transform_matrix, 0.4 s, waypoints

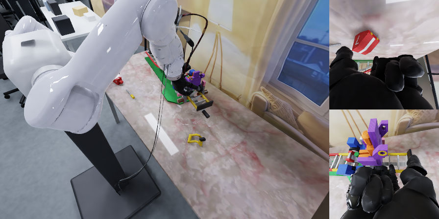R 533 -129 228, 68 -64 -36, -9 -56 83, 40, tips -21 -126 181, -18 -178 185, -18 -134 104, -4 -136 98, 14 -135 95. L 308 468 60, 24 -66 -71, 94 34 0, 58, tips -11 115 200, -4 190 189, 1 131 108, 14 131 99, 30 132 94. Camera 39 -550 773, 39 54 -75, 81 -59 0
right matrix: 0.731 -0.090 0.676 0.533 0.525 -0.557 -0.643 -0.129 0.435 0.825 -0.360 0.228; gripper: 0.040; thumb: -0.021 -0.126 0.181; index: -0.018 -0.178 0.185; middle: -0.018 -0.134 0.104; ring: -0.004 -0.136 0.098; little: 0.014 -0.135 0.095
left matrix: -0.245 0.939 0.241 0.308 0.667 0.344 -0.661 0.468 -0.704 -0.001 -0.710 0.060; gripper: 0.058; thumb: -0.011 0.115 0.200; index: -0.004 0.190 0.189; middle: 0.001 0.131 0.108; ring: 0.014 0.131 0.099; little: 0.030 0.132 0.094

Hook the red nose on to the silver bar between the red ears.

right gripper: 0.043; thumb: -0.021 -0.126 0.182; index: -0.018 -0.177 0.185
left matrix: -0.245 0.938 0.245 0.316 0.664 0.347 -0.663 0.446 -0.706 0.000 -0.708 0.039; gripper: 0.060; thumb: -0.010 0.115 0.200
